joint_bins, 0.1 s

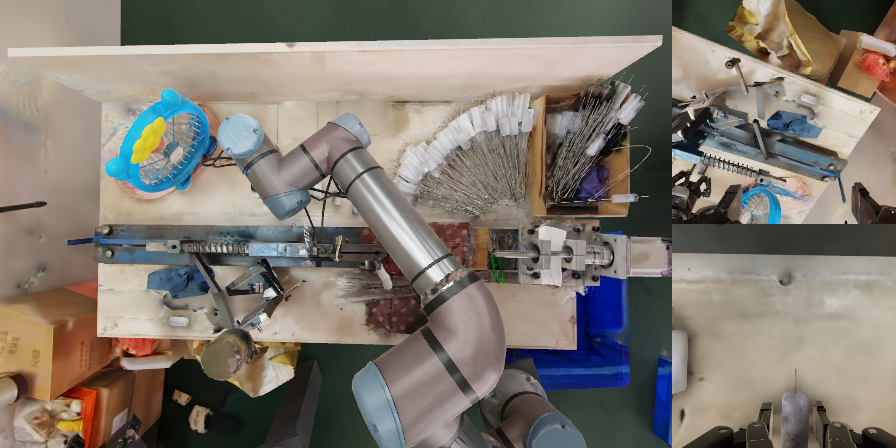R joints 106 -37 59 -109 -88 36, 725 45 15, -4 1 -100, 34 94 -1, 36. L joints 72 -126 113 -102 -82 -17, 372 357 413, 45 0 -89, -1 100 -1, 87. Camera 533 -90 965, 1 4 -100, -34 -94 -5

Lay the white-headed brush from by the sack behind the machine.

126 119 135 130 128 126 106 129 134 134 124 132 112 150
